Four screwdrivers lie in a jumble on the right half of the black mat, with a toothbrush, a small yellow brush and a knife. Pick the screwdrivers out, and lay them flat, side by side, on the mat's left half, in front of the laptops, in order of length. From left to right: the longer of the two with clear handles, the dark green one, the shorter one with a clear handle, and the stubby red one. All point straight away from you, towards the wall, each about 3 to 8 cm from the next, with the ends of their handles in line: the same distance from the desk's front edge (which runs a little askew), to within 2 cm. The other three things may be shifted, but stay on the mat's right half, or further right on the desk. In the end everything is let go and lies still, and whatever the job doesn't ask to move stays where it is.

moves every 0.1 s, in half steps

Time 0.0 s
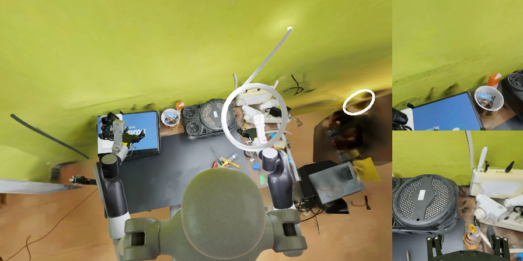C570 R560787362481557580597502522070e596779240 L424785354518556581598498480069e427775229

R516500502 L526510487494506501460
R532500501 L551520471490512503460
R530500501 L545516474492512503472
R524502500 L543518474490512503491
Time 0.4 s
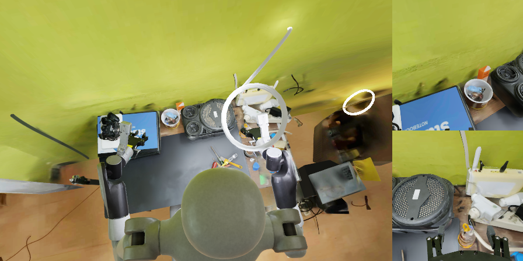C570 R564786362480557580597502522070e599778239 L432788350522561576597498474030e426774227

R524502502e534484497 L551522469487514505500
R530502503e542480498 L564526462487516505500
R524502500 L545518474492510503500
R522502500 L545518474492512503500
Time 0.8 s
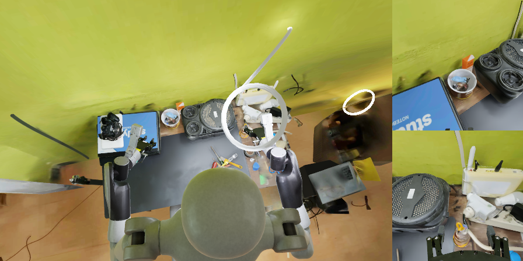C570 R569787362480557580597502522070e605775239 L442792345526567570594499466030e425773225

R524500500 L553520469489514505500
R530500503 L564524464487516505500
R520500502e532482499 L545516476492512503500
R520502500e534478497 L544518478491512505500
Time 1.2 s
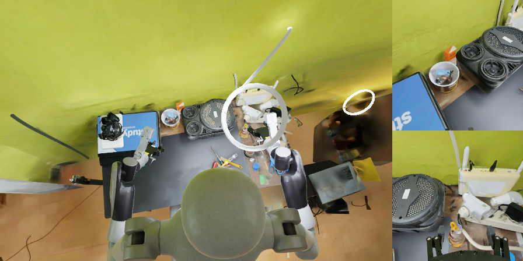C570 R573786362480557580597503522070e609773238 L452796339530572562591499457030e423772225

R526504501 L555522473487514507500
R530502501 L567522471487516507500
R520500502 L544512482493512505500
R520500500 L546516481491512507500e410440539
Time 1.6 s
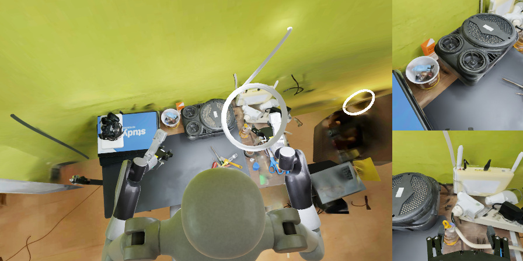C570 R577787363480557580597502522070e613770237 L463800334534577555586498449030e418769228

R524500500e531476495 L552520479487514509500e399428562
R532502501e537472496 L562530468484518514500e412430577
R538504502 L564534468484520516500e439444584
R536502502 L563528476488520515500
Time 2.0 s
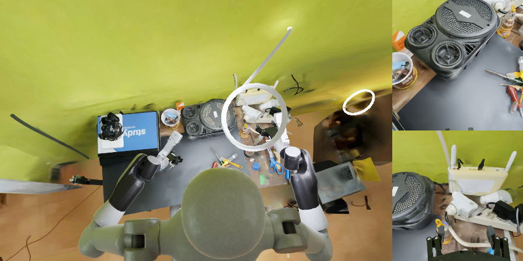C570 R582787363480557580597502523070e617766236 L474804329534583544581498442030e405759239

R530500501 L550518487493514509500
R532500501 L552518487493514509500
R536502502 L560522486491516509500e503480585
R528502501 L545514493493514507500e503480567
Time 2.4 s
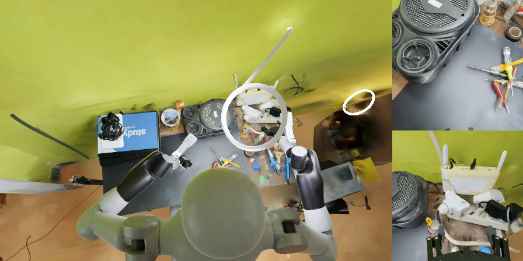C570 R589787363480557580597502522070e620763235 L486810325532588534574499433030e405756255

R512502499e514484497 L542512498495512508500
Re512488501 L551516493493514509500
L543512492495512506500e516486556
L530508499497508506500
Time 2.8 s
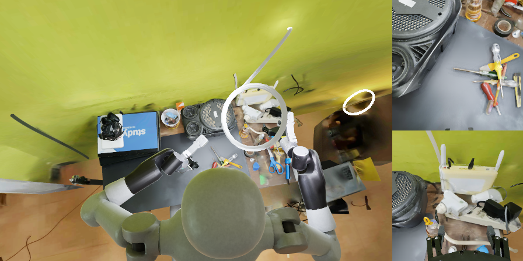C570 R590787363481557580597502522070e622762235 L494812324530591527569499427030e408754266

L530510497497508506500
L537510494495510506500e522494542
L522508496498506504500e510484537
L516504502500504504500
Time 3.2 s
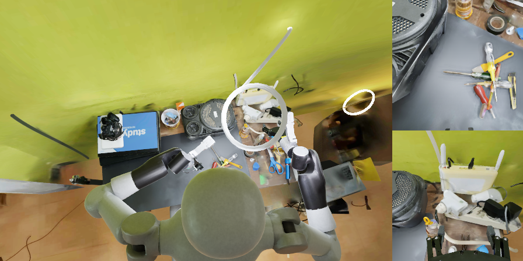C570 R590787363481557580597502522070e622762235 L499814323529593524565499424030e411753272

L514506497
L518504498498504502500e507482529
L515506495498504502500e503472534
Re508492501 L510502503500504504500
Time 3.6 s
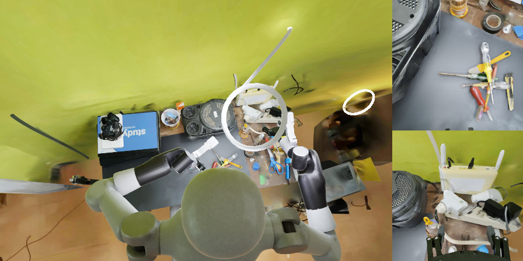C570 R590787363481557580597502522070e622762235 L502816322527594522563499423030e413750278

Re510492501 L512504499500504504500
L512504499
L506502499e502478522
Le496476520
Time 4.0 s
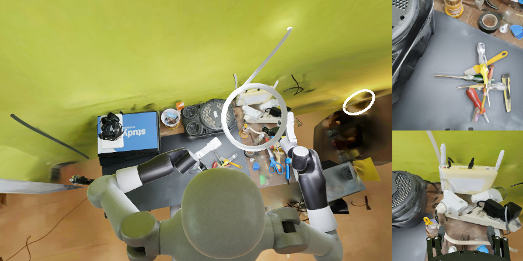C570 R590787363481557580597502522070e623761235 L505816321527594521562500422030e415749280

L495498506
hold
hold
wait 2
L527506507498500502500
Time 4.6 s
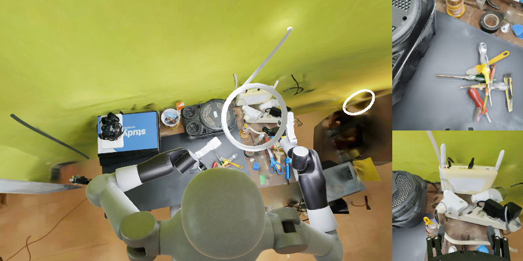C570 R590787363481557580597502522070e623761235 L505816322526594521563500422030e416748282

L555512512
L575512514498502502500
L573514513e569490553
L555510512e549474549
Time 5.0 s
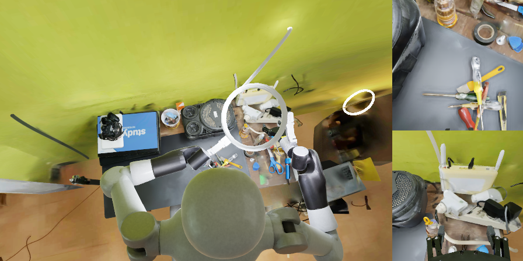C570 R590787363481557580597502522070e623761235 L518819324525595519563499422030e427750290

L551508517500500504500
L563512516
L550506507
L544506506500500502500e545476531
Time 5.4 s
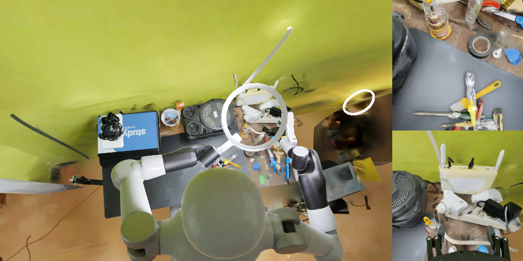C570 R590787363481557580597502522070e623761235 L527821326524595518563499422030e438748295

L547510511e553470534
L539502514
L531506507500500502500
L531508507
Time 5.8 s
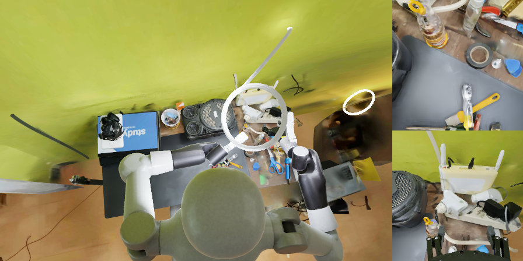C570 R590787363481557580597502522070e623761235 L535823329522596519564500423030e445745299

L534504503e539482516
L522504502e526478517
L517500508500500502500
L516502504
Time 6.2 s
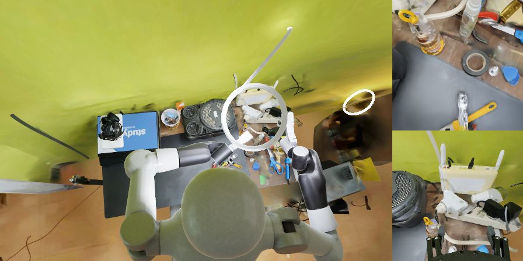C570 R590787363481557580597502522070e623761235 L539824330522596518564500423030e451742302

L516502502
L514502503
L516504502e521486508
L516504502e521484508
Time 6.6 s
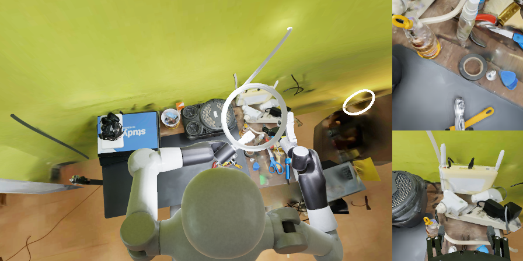C570 R590787363481557580597502522070e623761235 L542824330522596517564499423030e454742302

L512500505
L506500501
hold
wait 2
L504504500
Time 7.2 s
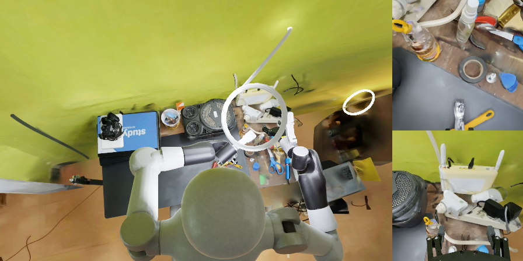C570 R590787363481557580597502522070e623761235 L543824331522596518564500423030e456741303

L508510503
L508512505
L508514501
L508514503498502502500
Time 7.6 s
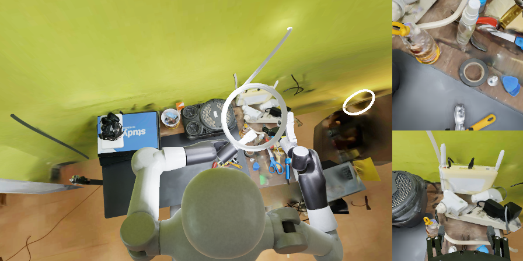C570 R590787363481557580597502522070e623761235 L544826332522596518564500423030e458741303

L508514501
L506512503
L506514503
L504512500
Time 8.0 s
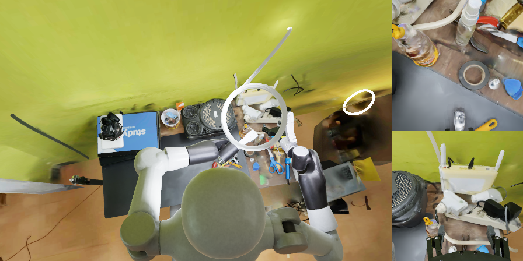C570 R590787363481557580597502522070e623761235 L546829333521596517563500423030e460741302

L504512498
L502514498
L502516498
L500516498
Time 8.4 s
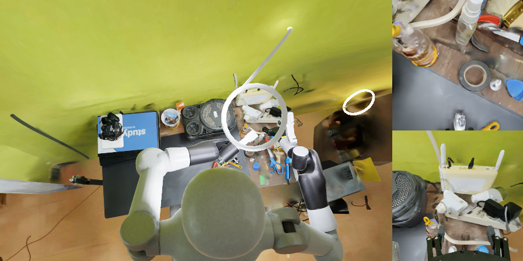C570 R590787363481557580597502522070e623761235 L546831333521596517563500423030e461742302

L502516498
L502516498
L502516498
L500516498
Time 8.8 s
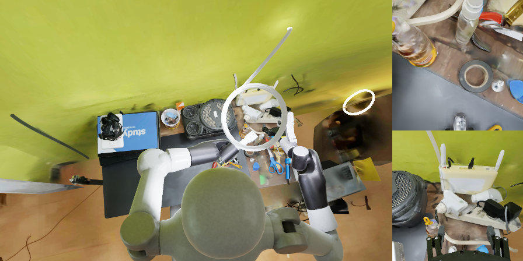C570 R590787363481557580597502522070e623761235 L546834333521596517563500422030e462743302

L500514496
L500508496
L502504496
hold
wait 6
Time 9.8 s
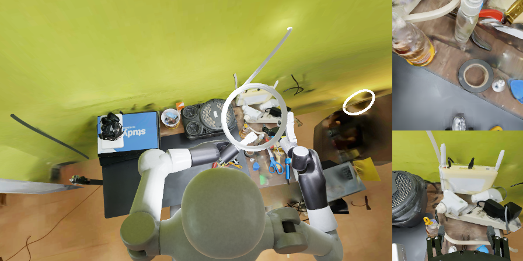C570 R590787363481557580597502522070e623761235 L546835333521596517563500422030e463744301

L500500500500500500470
L500500500500500500470
L500500500500500500481
L500500500500500500481
L500500500500500500481
L498468500
